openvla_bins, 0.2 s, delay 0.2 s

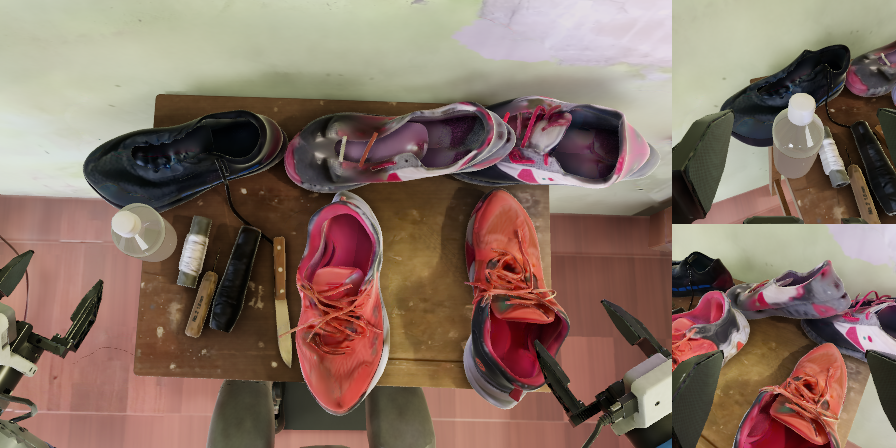R 250 110 646, -48 -77 43, 87 -47 12, 82. L -294 54 662, 37 -81 45, 92 36 -12, 82. Camera 880, 2 -18 -98

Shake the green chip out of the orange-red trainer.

124 125 131 129 137 101 236 128 128 128 128 128 128 255
